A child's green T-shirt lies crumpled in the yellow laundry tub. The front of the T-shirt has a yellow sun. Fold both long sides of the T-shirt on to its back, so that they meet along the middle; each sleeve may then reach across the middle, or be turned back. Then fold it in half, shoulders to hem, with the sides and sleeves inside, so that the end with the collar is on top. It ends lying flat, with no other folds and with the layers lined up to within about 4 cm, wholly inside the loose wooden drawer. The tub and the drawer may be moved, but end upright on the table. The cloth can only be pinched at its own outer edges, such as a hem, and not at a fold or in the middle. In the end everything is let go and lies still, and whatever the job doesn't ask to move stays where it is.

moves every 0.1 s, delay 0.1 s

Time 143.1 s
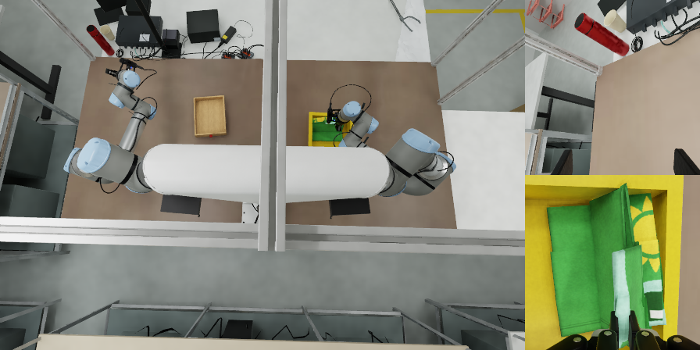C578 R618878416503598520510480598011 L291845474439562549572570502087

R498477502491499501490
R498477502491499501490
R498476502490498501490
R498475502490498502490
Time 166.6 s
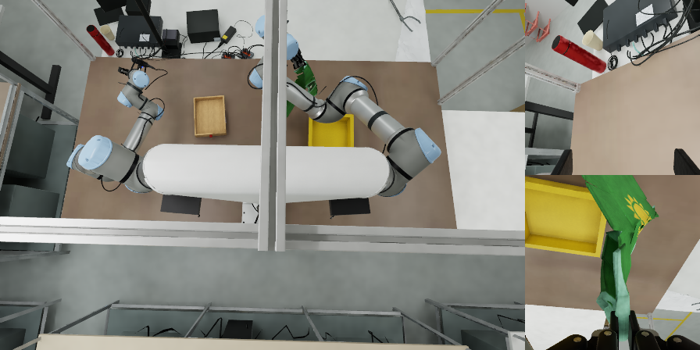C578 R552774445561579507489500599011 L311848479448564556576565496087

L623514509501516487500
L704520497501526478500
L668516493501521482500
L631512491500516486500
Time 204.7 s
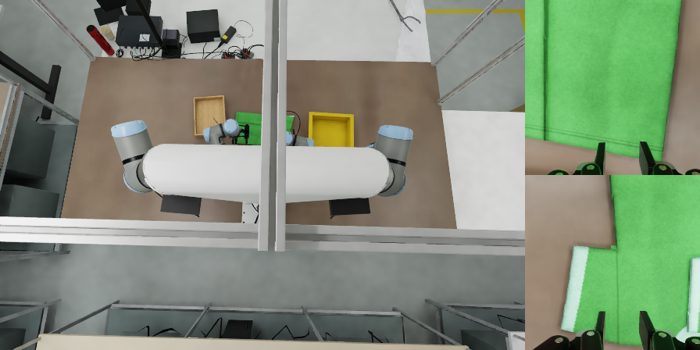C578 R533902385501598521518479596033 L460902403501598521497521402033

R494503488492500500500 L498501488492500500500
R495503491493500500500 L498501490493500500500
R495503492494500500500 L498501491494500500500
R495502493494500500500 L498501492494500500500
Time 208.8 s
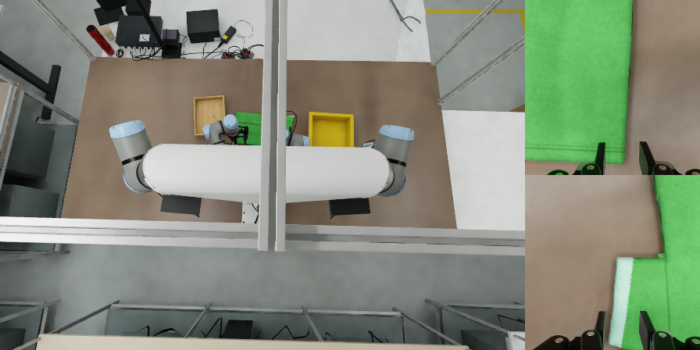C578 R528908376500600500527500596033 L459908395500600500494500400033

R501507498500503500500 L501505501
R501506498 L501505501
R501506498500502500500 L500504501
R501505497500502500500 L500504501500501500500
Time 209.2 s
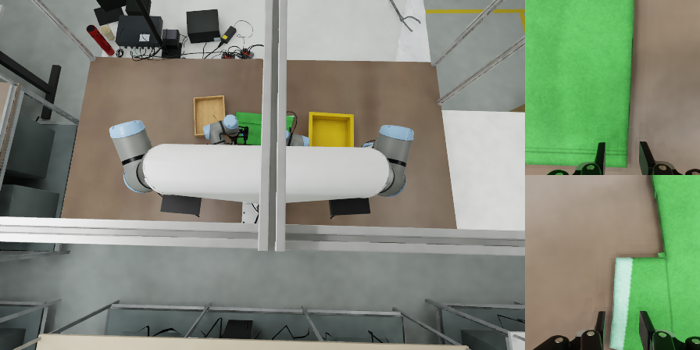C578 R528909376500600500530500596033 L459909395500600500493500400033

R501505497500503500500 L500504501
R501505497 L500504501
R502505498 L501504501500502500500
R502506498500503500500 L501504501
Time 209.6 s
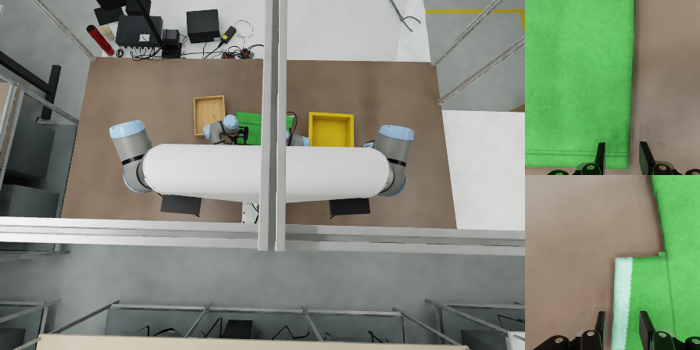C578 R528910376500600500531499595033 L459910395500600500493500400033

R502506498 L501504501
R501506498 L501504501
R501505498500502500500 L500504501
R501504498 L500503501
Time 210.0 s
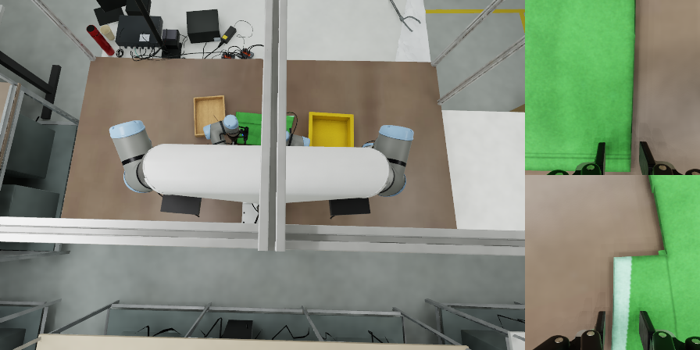C578 R529911376500600501533499594033 L459911396500600500491500400033

R501503498 L500502500
R501502498499501500466 L500501500500501500466
R501502498499501500466 L501501500500501500466
R501502498499500500466 L501500500500501500466
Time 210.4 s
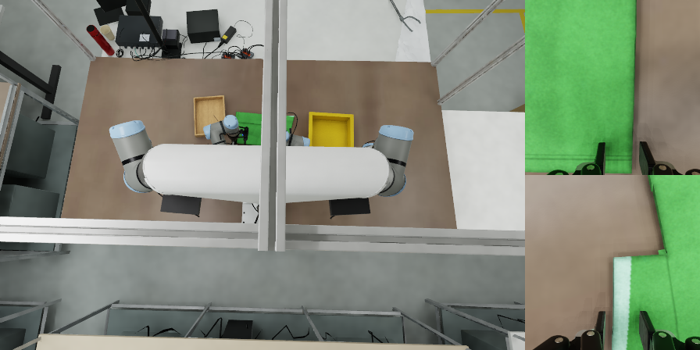C578 R529911375500600501534499594033 L459912396500600500491500400033

R500501498
R500501499500500500474 L500500499500500500481
R500500500500500500488 L500500499500500500488
R500500500500500500488 L500500499500500500488
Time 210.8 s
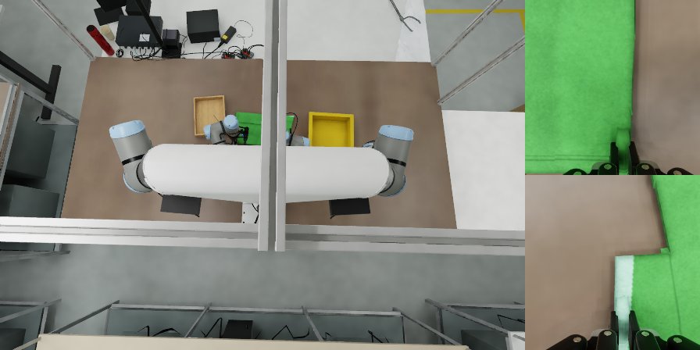C578 R529912375500600500535500594011 L459912396500600500490500400012

R500500500500500500488 L500500499500500500488
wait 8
R500494502 L500497501
R500488504 L500495501
R500483506 L500492501
R500478509 L500490502
R499476510 L500489502
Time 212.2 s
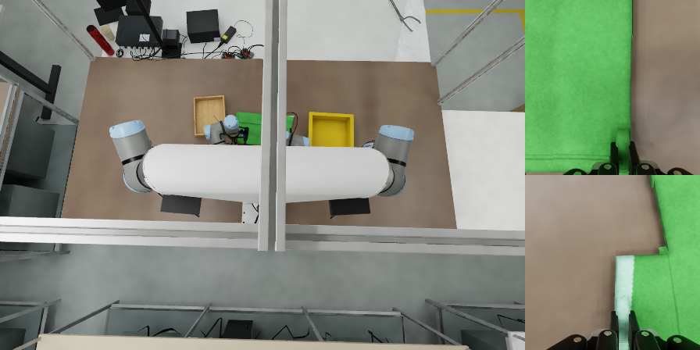C578 R529910375500600500535500594011 L459911395500600500490500400012

R499475510 L500488502
R499474510 L500488502
R499474510 L500487502
R499474510 L499487503
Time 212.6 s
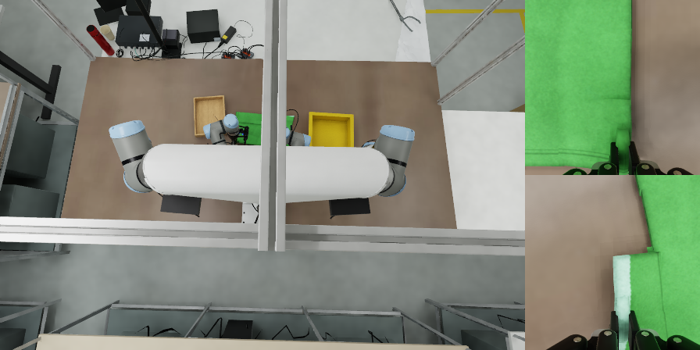C578 R529905377501600500535500594011 L459908396500600500490500400012

R500474510 L499488503
R500475512 L500488504
R500476513 L500488505
R500477515 L500488506
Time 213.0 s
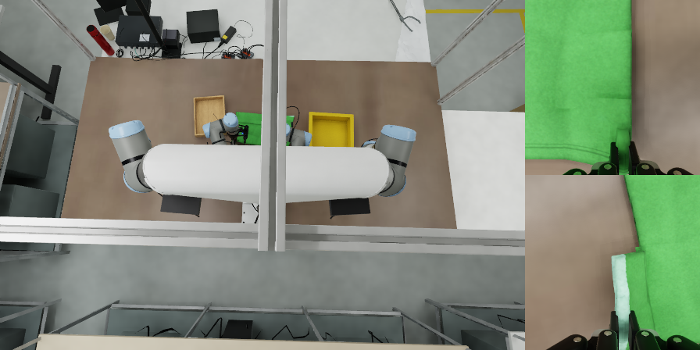C578 R530899379501600500535500594011 L459905396500600500490500400012

R500478516 L501487507
R500478517 L501487508
R500479518 L502487508
R500482515 L502489507
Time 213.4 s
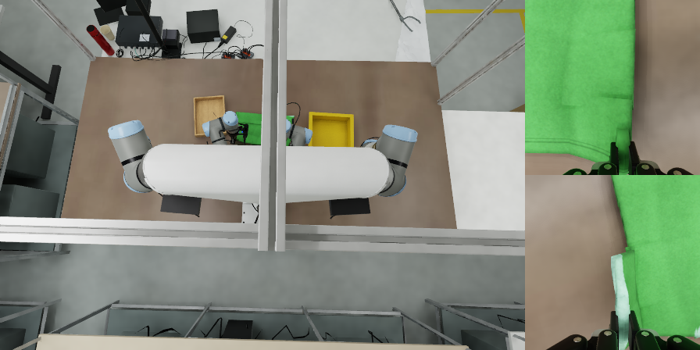C578 R530895383501600500535500594011 L459903397500600500490500400012

R500482515 L502489507
R500482515 L501489507
R500481515 L501488508
R500480516 L501488508
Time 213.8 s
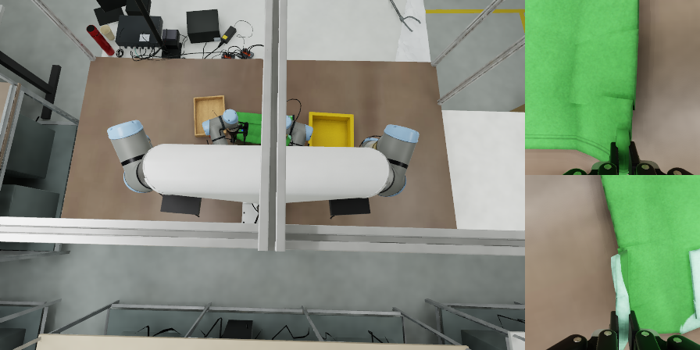C578 R530891386501600500535500594011 L459900399500600500490500400012

R500479517 L502487508
R500478517 L502487508
R499482514 L502489507
R500484516 L502490509499500500490
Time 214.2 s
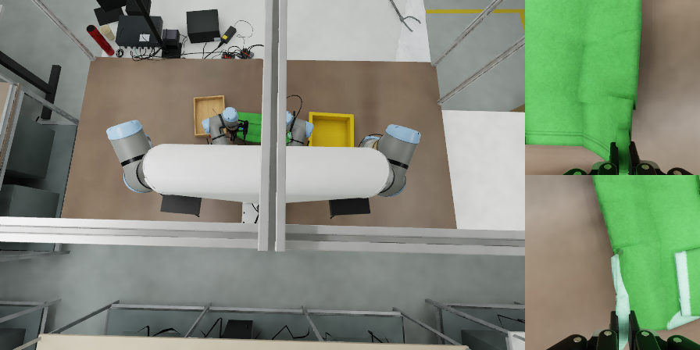C578 R530887390501600500535500594011 L459898400500600500490500400012

R500487518498500500490 L502491511498500500490
R500488520 L502491514496500500490
R501489522496500500490 L501492516496500500490
R501490522496500501490 L501492516496500500490
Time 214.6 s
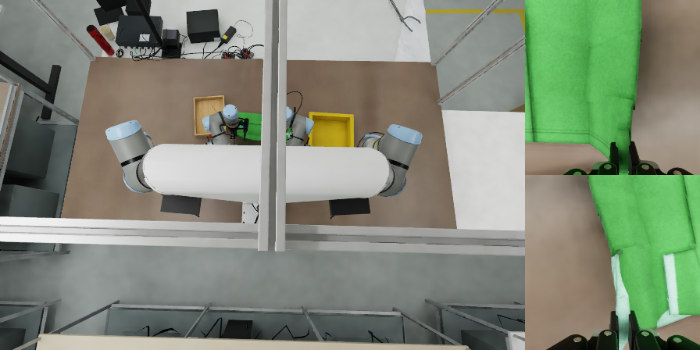C578 R530884394500600498534501594011 L459896403500600499490499400012

R501490523496500501490 L501492516496500500490
R501490523495500501490 L501492516495500500490
R502489524495500501490 L502492517495500501490
R502489524495500500490 L502492517495500501490
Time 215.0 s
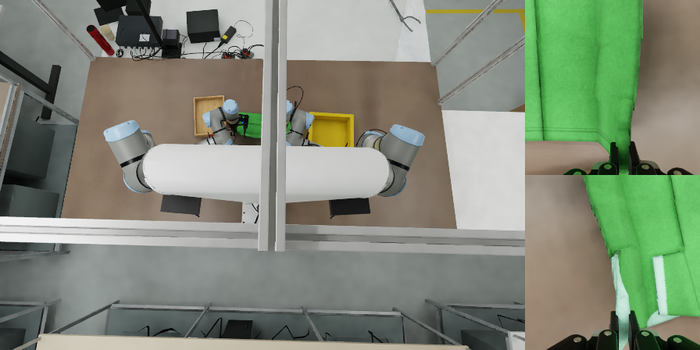C578 R530882399500600495534505594011 L459894406500600495490495401012

R502490523496500500490 L502492517495500501490
R501494523495500500490 L501495517495500500490
R501497523494500501490 L501498517494500500490
R501500524493500501490 L501501517493500500490
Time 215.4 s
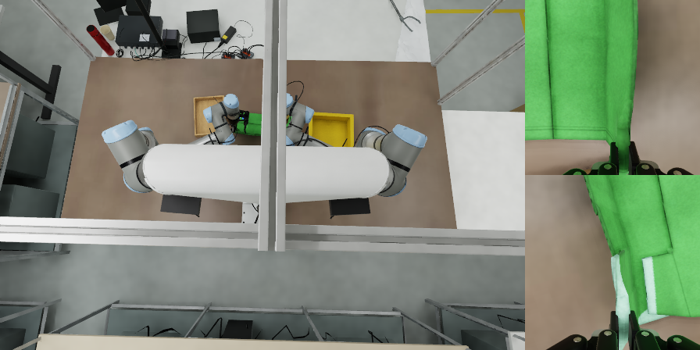C578 R531880404500600491534509593011 L460892410499600491490491401012

R502502524492500501490 L502502517492500501490
R501503521493500501490 L502503515492499501490
R501503521493500501490 L502503515492499501490
R501504522492500501490 L501503515492500500490
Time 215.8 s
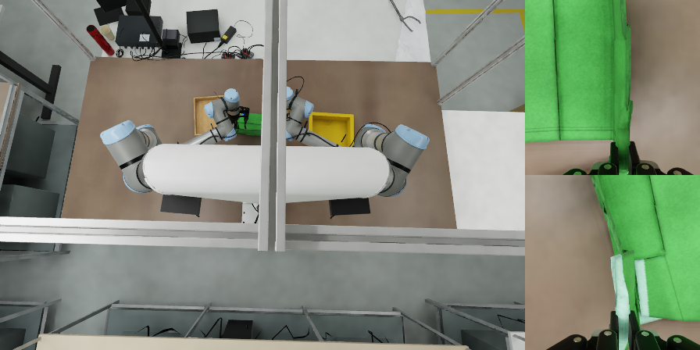C578 R531881409500599484534515593011 L460893413499599484491484402012

R501504523492500501490 L501503516492500500490
R502504524492500501490 L501503517492500500490
R502503521493501501490 L501503515493500500490
R501505520493501501490 L502504513493500501490
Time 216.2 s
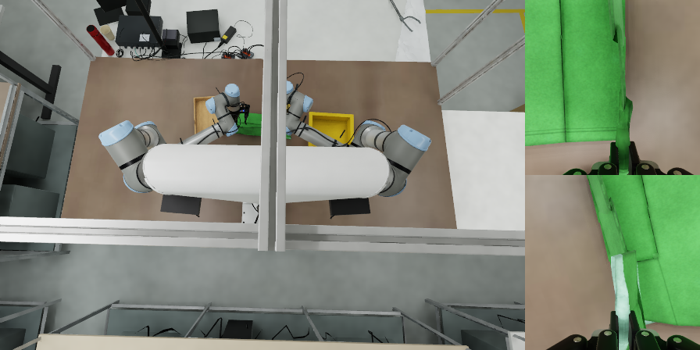C578 R531882414499597478534521592011 L460894417499597478491478403012

R501508519493501501490 L501505511493500501490
R501510519493500501490 L501505510493500501490
R501512520493500501490 L501506510493500500490
R501511519494500501490 L501505509494500500490
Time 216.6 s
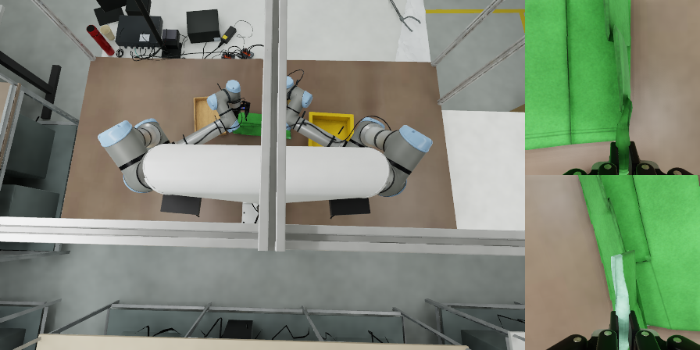C578 R532884418499596472535527590011 L460895419498596472491472404012

R501512519494500501490 L501506509494500500490
R501512519494500501490 L501506509493500500490
R501513519494500501490 L501506509493500501490
R500513520493500501490 L501506509493500501490
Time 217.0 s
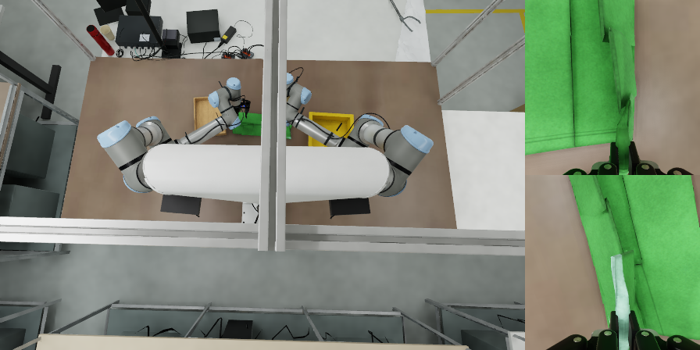C578 R532888423498594466534532588011 L460897421498594467491467406012

R500512518494500501490 L501505508494500501490
R500513517494500501490 L501505508494500500490
R500515516495500500490 L501506508495500500490
R500516515496500500490 L501506508495500500490
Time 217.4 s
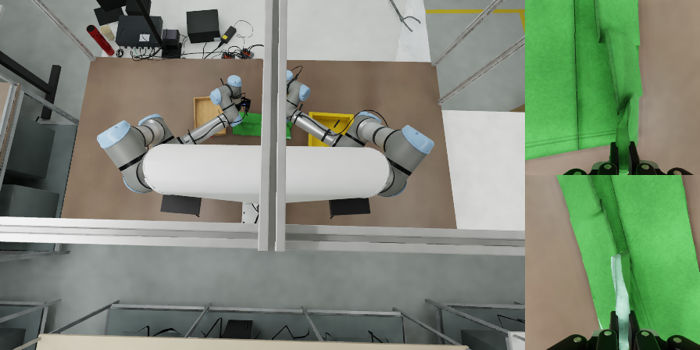C578 R532891427498592461534537586011 L460899422497592461491461408012

R500518515496500500490 L501506508495499500490
R500516513497500501490 L501505507496499500490
R500516513496500501490 L501505507496500500490
R500516513496500501490 L501505507496500500490
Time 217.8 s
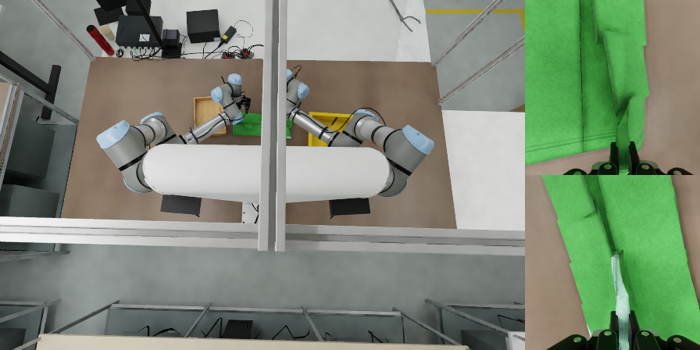C578 R533897430498591458534541585011 L460901424497590457491457410012

R500517513496500501490 L501506507496500500490
R500518513496500501490 L501506507496500500490
R500516512497500501490 L501505507497500500490
R500511509498500500522 L501503506498500500522
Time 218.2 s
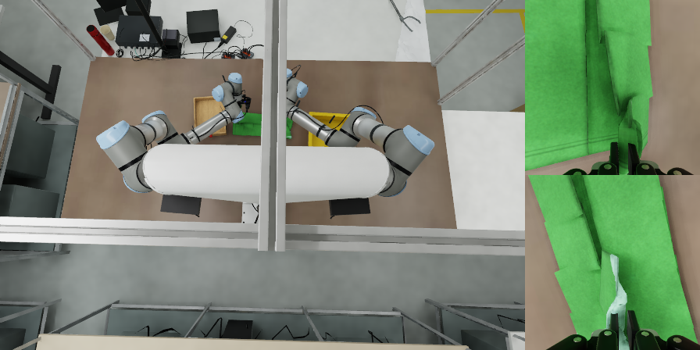C578 R533901433497589454534544583011 L461902425497589454491454412012

R500507507499500500522 L500502504499500500522
R500504504499500500522 L500501503499500500522
R501502503500500500522 L499501502499500500522
R500500502500500500520 L500500502500500500514
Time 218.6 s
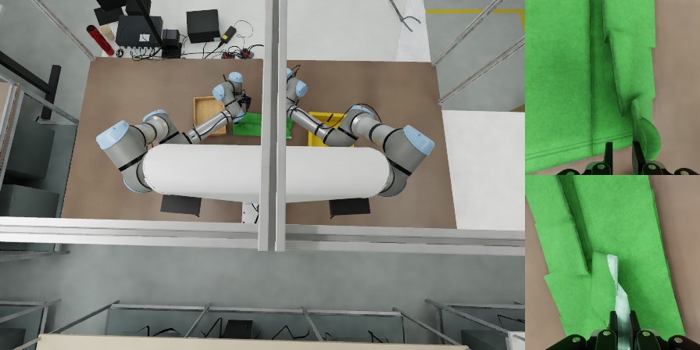C578 R533903434497588453534545583020 L461903426497588453491453412027

R498498502500500500506 L501499502
R498498502 L500499502
R499498501
hold
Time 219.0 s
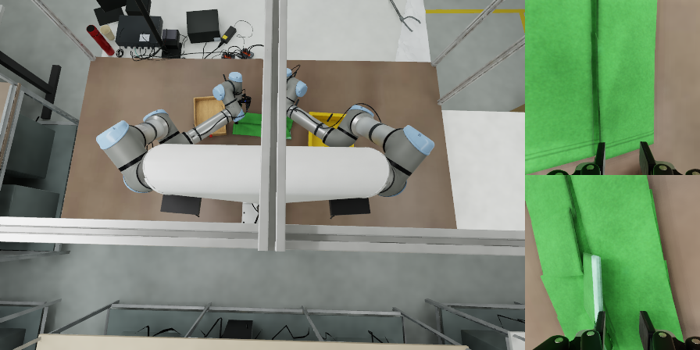C578 R532903434497588453534545583033 L461903426497588453491453412034

hold
hold
hold
hold
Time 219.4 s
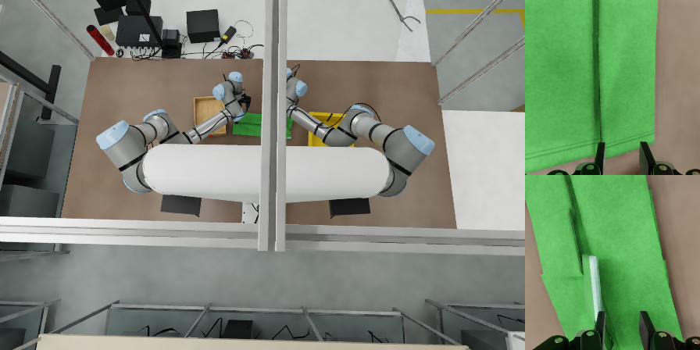C578 R533903434498588453534545583033 L461903426497588453491453412034

R500495503 L501495502
R501490506 L501489505
R501485508 L501485507
R501481510 L501480510
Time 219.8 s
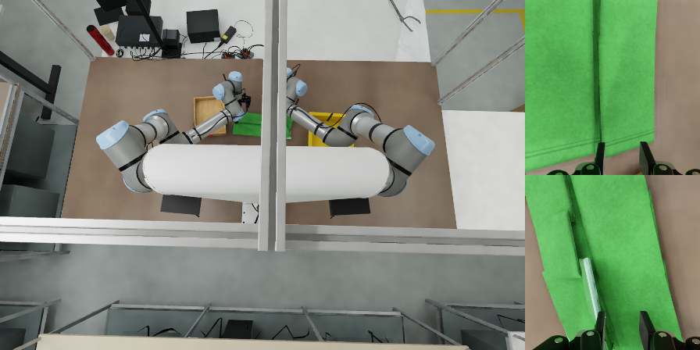C578 R533902435498588453534545583033 L461901427497588453492453412034

R500479511 L502479511
R503481507502499501500 L496484506501499500500
R505483503503498501500 L491489501502499500500
R507485499505497501500 L485494496504498500500
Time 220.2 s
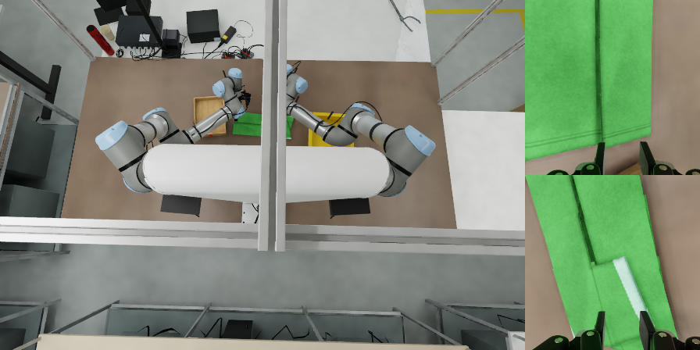C578 R533897437497589454534545583033 L461897429497589454492454412034

R511488496505496500500 L480499493505498500500
R511489494506496500500 L477501492506498500500
R511489494506496500500 L477502491506498500500
R512490493506496500500 L476502491506498500500
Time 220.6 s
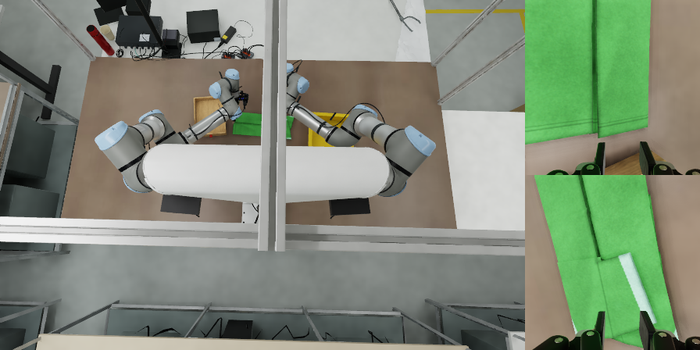C578 R535893436498591458531541586033 L456896428498591458493458410034

R511491494505497500500 L479502491505498500500
R511492494505497500500 L479502491505498500500
R510491493505497500500 L479502490505498500500
R511491493505496500500 L478503490505498500500
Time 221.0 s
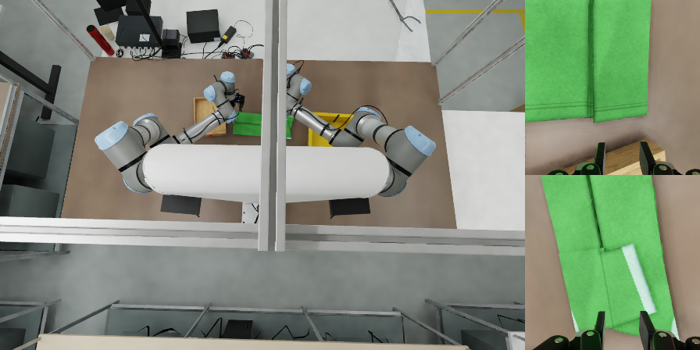C578 R537891435499592462528537588033 L451896426498592462494462408034

R511490493506496500500 L478503489506498500500
R511490493506496500500 L478503489506498500500
R511491492506496500500 L478503489506498500500
R511491492506496500500 L477503489506498500500
